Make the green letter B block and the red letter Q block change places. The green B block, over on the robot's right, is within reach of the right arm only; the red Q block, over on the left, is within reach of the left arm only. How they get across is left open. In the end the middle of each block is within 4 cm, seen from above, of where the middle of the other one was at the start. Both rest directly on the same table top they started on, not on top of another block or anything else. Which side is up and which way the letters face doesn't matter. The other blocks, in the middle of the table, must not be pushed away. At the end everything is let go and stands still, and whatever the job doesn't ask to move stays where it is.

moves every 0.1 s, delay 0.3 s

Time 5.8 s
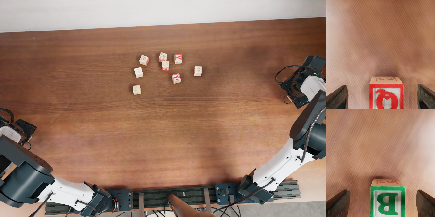C571 R632721341537591519547500412068 L361720296461590518543501590069

R499501499500500500471 L502502499500500499470
R499501499500500500472 L502502499500500499472
R499501498500500500472 L502502499500500499472
R499501498500500500472 L502502499500500499472
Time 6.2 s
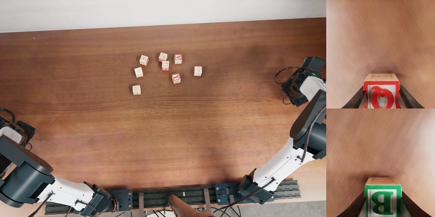C571 R632721341536591519547499412029 L362721296461590518543501590029

R496487495 L506488496
R493474491 L509475494
R489458485 L514458490
R488443485 L512443491503500504490
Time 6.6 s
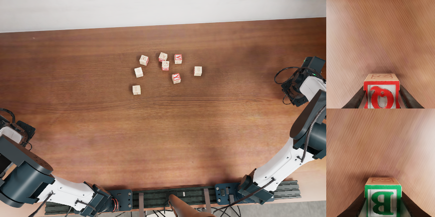C571 R632721341537591519547500412029 L362721296461591518543501590029

R494450495505500497490 L502449498505500507490
R498466502505500497490 L495466503505500507490
R499484504503500498490 L494483504503500505490
R500488504 L495487503502500504490
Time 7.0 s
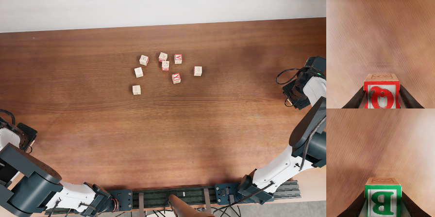C571 R629710334535592516547498412029 L369710291466593516544501590029

R500488504503500498490 L495487503502499504490
R500488504503500499490 L495487503502499504490
R501488504503500499490 L495487503502499504490
R501489504 L495489503501500503490
R501490504 L496492502
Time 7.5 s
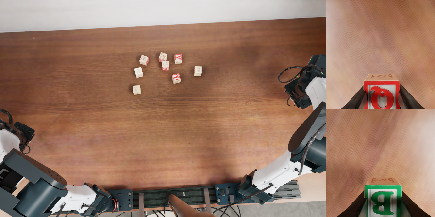C571 R629709334535592516547498412029 L369709291465592516544501590029

R501493504 L497494503
R501495503 L496494503
R502497503 L496494503
R501497503 L497496502
